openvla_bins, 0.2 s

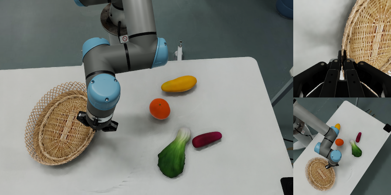R -170 104 876, -24 40 88, -94 -32 -11, 6. Camera 887, 1 -47 -88

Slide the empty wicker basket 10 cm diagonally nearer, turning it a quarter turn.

117 101 141 129 103 80 0
